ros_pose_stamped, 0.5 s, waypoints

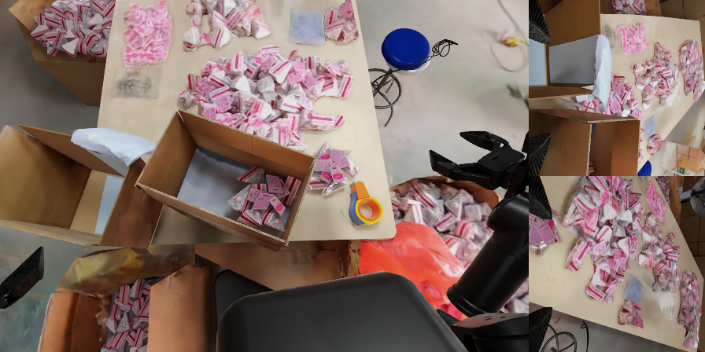R 396 -435 409, 76 31 -56, 38 -93 -1, 95. L 262 444 536, 75 -30 -59, -37 -93 0, 95. Camera 164 31 1030, 30 -4 -95, -12 -99 0
right_pose: {position: {x: 0.3963, y: -0.4353, z: 0.4087}, orientation: {x: -0.868, y: -0.169, z: -0.458, w: 0.092}}
right_gripper: {position: 0.0946}
left_pose: {position: {x: 0.2621, y: 0.4442, z: 0.5363}, orientation: {x: 0.876, y: -0.172, z: 0.443, w: 0.084}}
left_gripper: {position: 0.0946}

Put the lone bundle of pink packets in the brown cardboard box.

right_pose: {position: {x: 0.5129, y: -0.3461, z: 0.3372}, orientation: {x: -0.864, y: -0.092, z: -0.480, w: 0.124}}
